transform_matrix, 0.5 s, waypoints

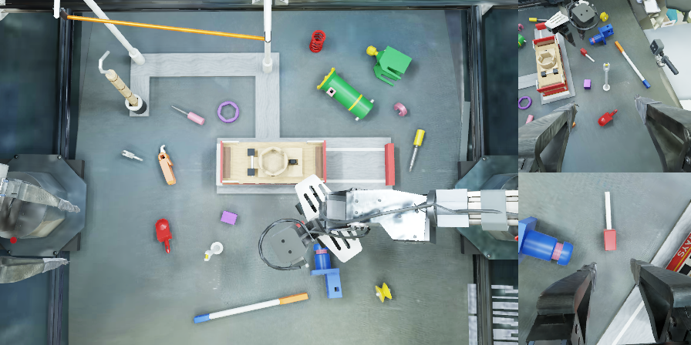R -28 -82 59, -13 21 -97, 85 53 0, 33. L -40 266 321, -17 -80 -58, -98 20 0, 58. Camera -3 4 857, 8 2 -100, 1 -100 -2
right matrix: -0.510 0.851 -0.127 -0.028 0.824 0.525 0.214 -0.082 0.249 0.004 -0.969 0.059; gripper: 0.033
left matrix: -0.117 -0.979 -0.166 -0.040 -0.563 0.203 -0.801 0.266 0.818 0.000 -0.575 0.321; gripper: 0.058

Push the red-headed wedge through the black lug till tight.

right matrix: -0.510 0.851 -0.127 -0.034 0.824 0.525 0.212 -0.074 0.247 0.003 -0.969 0.022
left matrix: -0.118 -0.979 -0.166 -0.040 -0.564 0.204 -0.801 0.266 0.818 -0.001 -0.576 0.320
